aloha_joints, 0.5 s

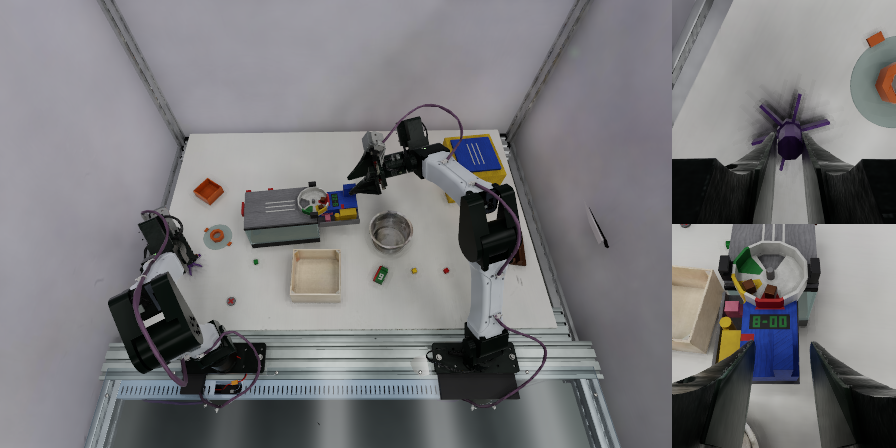R joints 17 121 96 -26 -71 -50, 414 -13 180, -9 96 -25, 99 10 2, 43. L joints 28 76 31 -4 -1 -2, 266 454 50, 57 33 -75, 51 -86 1, 18. Camera -177 15 966, 51 2 -86, 0 -100 -2
[0.494, 1.327, 0.534, -0.066, -0.025, -0.028, 0.21, 0.302, 2.118, 1.682, -0.446, -1.246, -0.865, 0.50]

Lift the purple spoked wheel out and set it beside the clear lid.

[0.495, 1.325, 0.520, -0.056, -0.025, -0.006, 0.00, 0.301, 2.115, 1.667, -0.441, -1.247, -0.849, 0.50]
